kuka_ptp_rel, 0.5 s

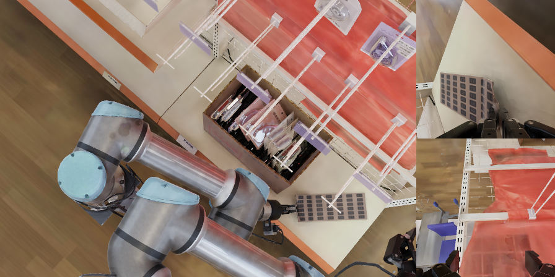R joints 11 -149 128 -85 -35 -68, 371 -368 1088, 83 0 -55, 2 100 3, 88. L joints 16 25 71 -229 -70 -110, 379 -204 165, 51 -52 -69, -48 49 -73, 8. Camera 98 -19 2134, 14 12 -98, 66 -75 0

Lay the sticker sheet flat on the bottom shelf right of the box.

L: PTP_REL {A1 0.00, A2 0.06, A3 -0.11, A4 0.04, A5 0.00, A6 0.00}
L: GRIP(3.7)
